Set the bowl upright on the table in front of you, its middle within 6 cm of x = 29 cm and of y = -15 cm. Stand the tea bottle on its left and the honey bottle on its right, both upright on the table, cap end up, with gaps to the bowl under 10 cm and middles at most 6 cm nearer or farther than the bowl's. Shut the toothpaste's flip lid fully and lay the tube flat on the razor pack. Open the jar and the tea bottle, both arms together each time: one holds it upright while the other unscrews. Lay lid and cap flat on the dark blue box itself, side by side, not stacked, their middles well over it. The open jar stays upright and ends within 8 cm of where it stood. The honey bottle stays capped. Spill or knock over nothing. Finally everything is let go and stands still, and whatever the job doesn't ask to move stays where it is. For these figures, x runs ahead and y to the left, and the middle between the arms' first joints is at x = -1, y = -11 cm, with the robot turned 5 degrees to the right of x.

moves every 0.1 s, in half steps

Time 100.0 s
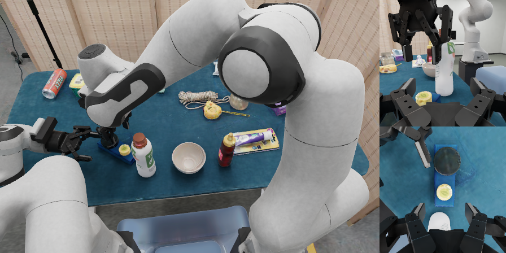C552 R442685383500600500548500587062e532564335 L423689372599502488488499401085e356616285

done
